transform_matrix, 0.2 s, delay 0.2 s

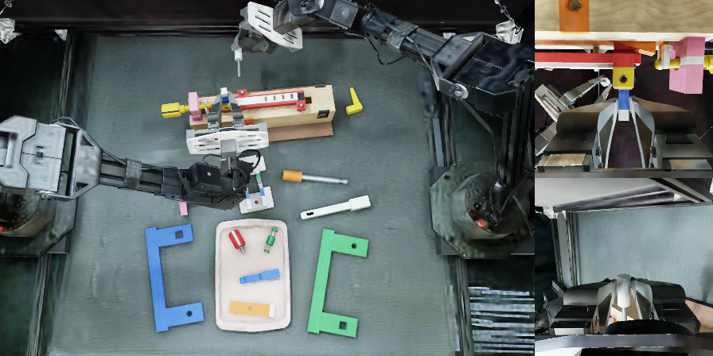R 323 32 122, 4 72 -69, 5 -70 -72, 14. L 201 57 139, 94 10 -32, -11 99 -1, 10. Camera -180 -17 993, 25 -1 -97, 1 -100 1
right matrix: 0.998 0.050 0.039 0.323 0.007 -0.696 0.718 0.032 0.063 -0.717 -0.695 0.122; gripper: 0.014
left matrix: -0.315 -0.114 0.942 0.201 -0.048 0.993 0.105 0.057 -0.948 -0.012 -0.318 0.139; gripper: 0.010

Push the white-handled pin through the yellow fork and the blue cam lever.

right matrix: 0.996 0.086 -0.012 0.301 0.069 -0.706 0.704 0.030 0.052 -0.703 -0.710 0.122; gripper: 0.000
left matrix: -0.316 -0.115 0.942 0.201 -0.049 0.993 0.105 0.057 -0.948 -0.013 -0.319 0.140; gripper: 0.000
